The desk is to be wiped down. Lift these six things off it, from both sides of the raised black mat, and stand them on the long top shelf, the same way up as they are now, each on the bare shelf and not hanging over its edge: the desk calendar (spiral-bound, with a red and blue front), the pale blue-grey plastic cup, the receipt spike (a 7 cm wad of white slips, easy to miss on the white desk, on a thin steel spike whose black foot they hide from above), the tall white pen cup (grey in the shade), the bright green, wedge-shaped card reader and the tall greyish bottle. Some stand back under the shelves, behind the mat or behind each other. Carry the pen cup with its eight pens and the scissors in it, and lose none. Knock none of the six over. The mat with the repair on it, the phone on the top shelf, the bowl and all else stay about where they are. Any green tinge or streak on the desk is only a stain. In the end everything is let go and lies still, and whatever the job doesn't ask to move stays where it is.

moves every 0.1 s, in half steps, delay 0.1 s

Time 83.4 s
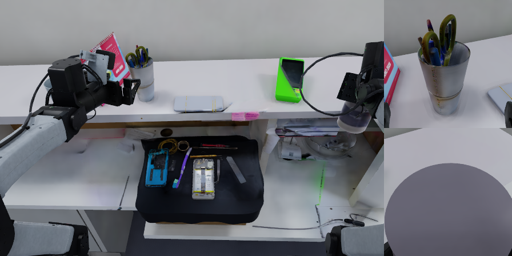C542 R607605402548552571583498445073 L445596416538522590592501461098

R507460493510504497490
R507464493510504497490
R503476494508502497490
R503484492506502497490
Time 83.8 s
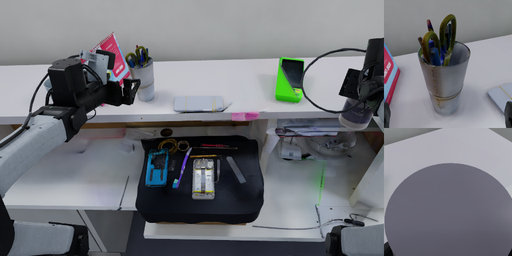C542 R608602402549550572583499444073 L445596416538522590592501461098

R503488494
R502492496
R502498500
hold
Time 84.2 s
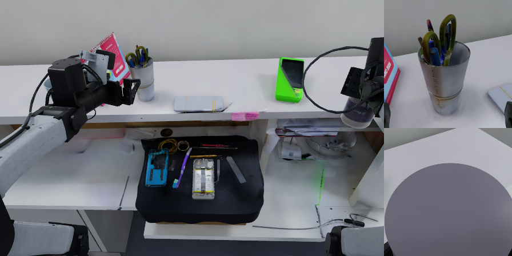C542 R608600401550548572583499444073 L445596416538522590592501461098

hold
hold
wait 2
R496486524498494500490
R495466549498490500490
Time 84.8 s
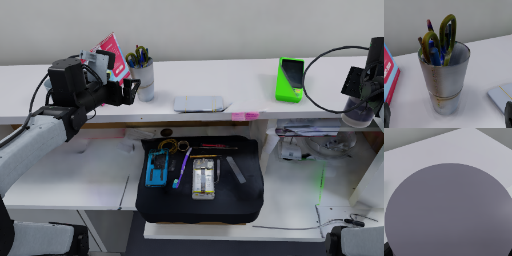C542 R608600401550548572583499444073 L445596416538522590592501461098

R494464577498484500490
R489480590498480502490
R487500586494480503490
R485508590494480503490
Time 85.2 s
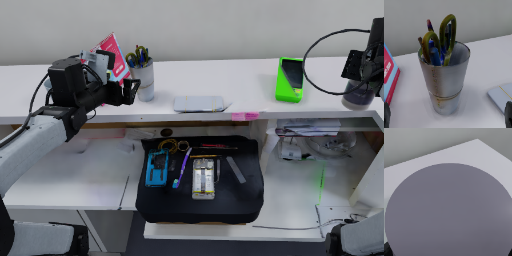C542 R609593411547546575585499447073 L445596416538522590592501461098

R485506594496480502490
R483506590498480502490
R482520578498480504490
R482528564498482504490
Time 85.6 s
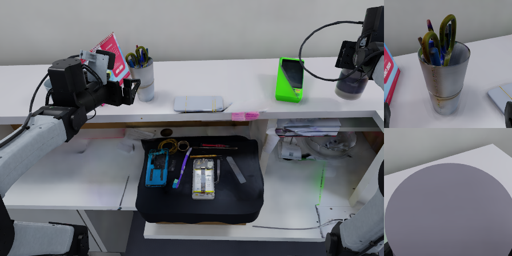C542 R609593424542547578588498453073 L445596416538522590592501461098

R481530554496484504490
R484534540496488502490
R485532530498490502490
R484532520498492502490
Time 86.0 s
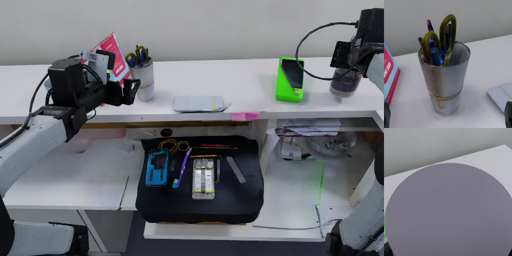C542 R608596431539546579590499456073 L445596416538522590592501461098

R483546516494492505490
R483560512490492505490
R485570512488492505490
R483570512486492505490
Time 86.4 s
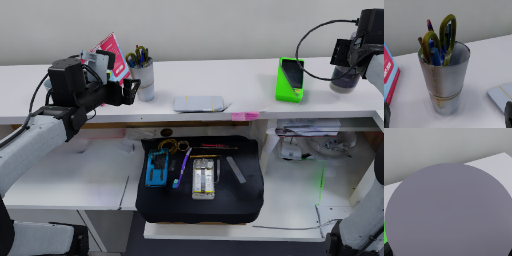C542 R609595432539543581590499457073 L445596416538522590592501461098

R483564512488492505490
R483560510488492505490
R485560510486492505490
R483556508486492505490
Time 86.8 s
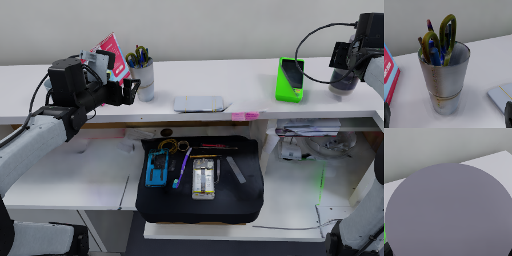C542 R609597432539543581590499457073 L445596416538522590592501461098

R483554510488492505490
R483552510488492505490
R485554510488492505490
R487546507488494505490
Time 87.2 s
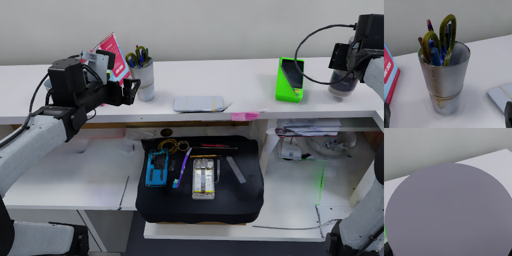C542 R608599432539544581590499457073 L445596416538522590592501461098

R490530505492494503490
R494512501
R496502498
hold
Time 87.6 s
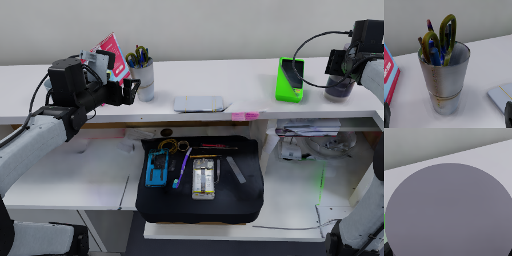C542 R607603433536548580591499460073 L445596416538522590592501461098

hold
R500500498500500500526
R500500498500500500526
R500500498500502500516
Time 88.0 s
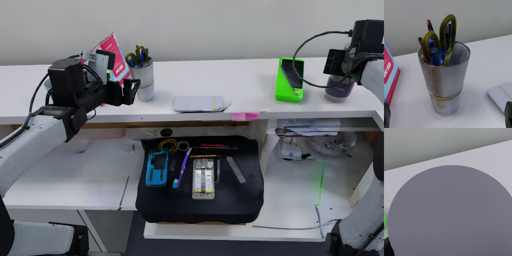C542 R607603434536548580592499460090 L445596416538522590592501461098

hold
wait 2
R489490473
R479476450
R473464430
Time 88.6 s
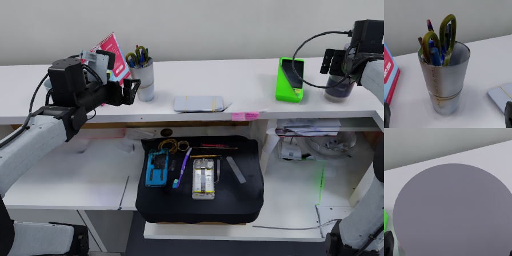C542 R606603432535548580592499460097 L445596416538522590592501461098

R474458424
R479468430
R484496439498502502500
R487518447
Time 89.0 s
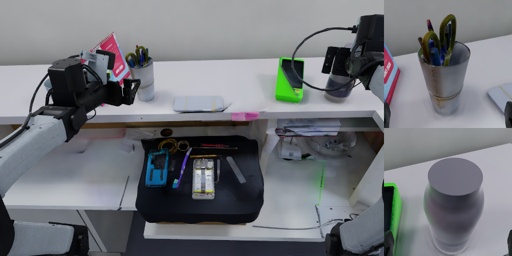C542 R601595421534546582592499462097 L445596416538522590592501461098

R487556453496500502500
R488578459496496500500
R491582467
R489584471496492500500
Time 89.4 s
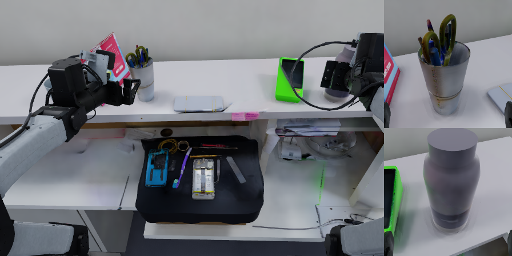C542 R598601411534545583593499463097 L445596416538522590592501461098

R489584471496490500500
R487588471496490500500
R490566479496492500500
R490568483494492501500
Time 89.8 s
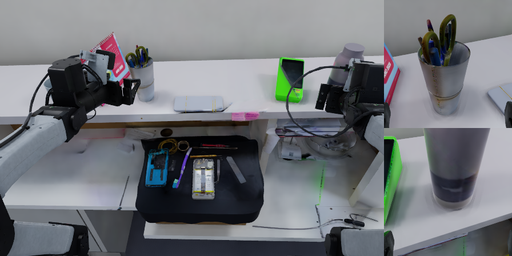C542 R596614406531545584594499466097 L445596416538522590592501461098

R490574485496492500500
R490590481494490501500
R492574485492492501500
R495572488494494501500
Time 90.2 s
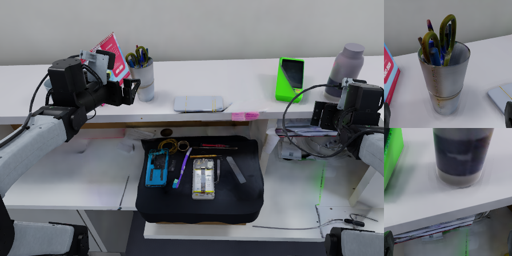C542 R594625404527546585596498470097 L445596416538522590592501461098

R495574494496494500500
R495596492492494501500
R497584494490496501500
R496590498486496501500
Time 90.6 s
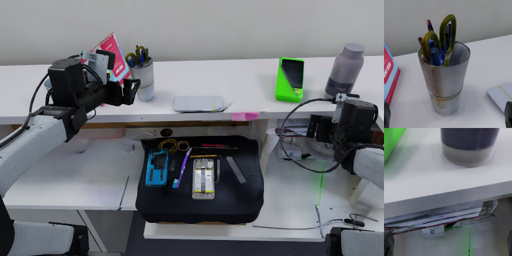C542 R593634403525544586596498473097 L445596416538522590592501461098

R496592504490496501500
R494604505488494503500
R492616503484494504500
R489612507484494504500
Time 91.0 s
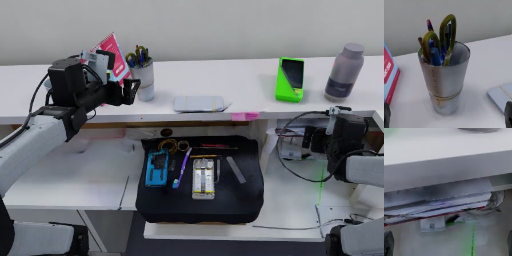C542 R592646404523544587597498475097 L445596416538522590592501461098

R490600505484496504500
R490602505484496504500
R487600509488496503500
R487596507486496503500
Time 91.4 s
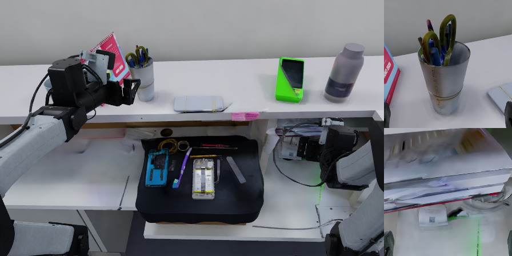C542 R592658408522545586597498476097 L445596416538522590592501461098

R488602505484496504500
R489598511488496503500
R489588509488496503500
R488584519490496503500
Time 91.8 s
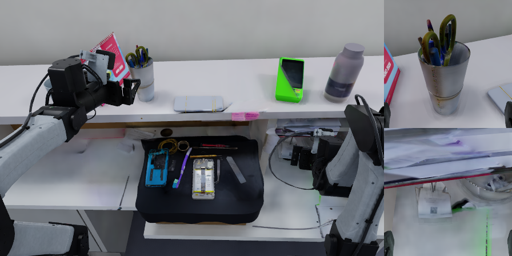C542 R590673409520549585598498478097 L445596416538522590592501461098

R489576535498496502500
R489574535
R489580531498496502500
R490578537
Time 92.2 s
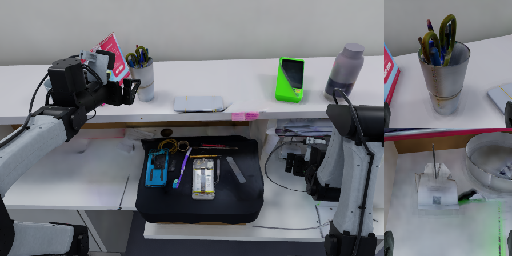C542 R589684413519550585598498480097 L445596416538522590592501461098

R490584539500496502500
R492564523
R492552523500498502500
R492546525
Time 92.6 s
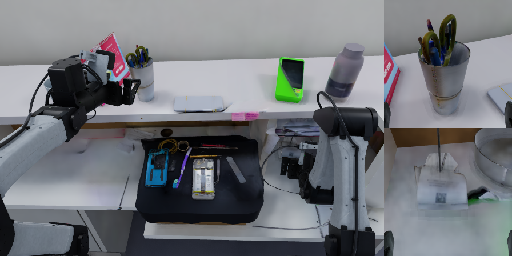C542 R587693418517548586598498481097 L445596416538522590592501461098

R491550527
R494548519498500502500
R494540517
R495538513500500504500
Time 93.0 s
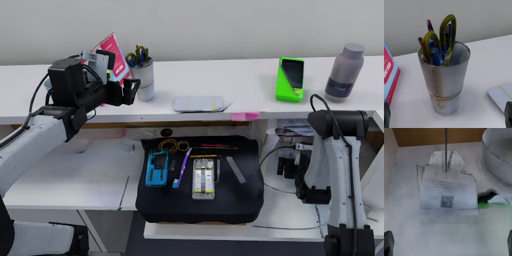C542 R586698422516547587599498483097 L445596416538522590592501461098

R497536510
R499536510
R497536508
R497534510
